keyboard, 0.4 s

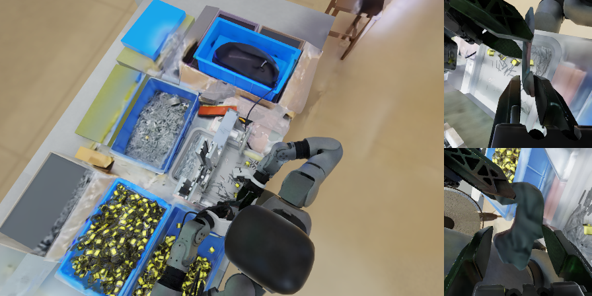R 61 734 7, -58 39 -71, -4 86 51, 57. L 15 725 -4, 54 75 37, -8 49 -87, 15. Camera 853, 0 96 27, 100 0 0

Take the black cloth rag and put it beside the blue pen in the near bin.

R> x7 L> x15
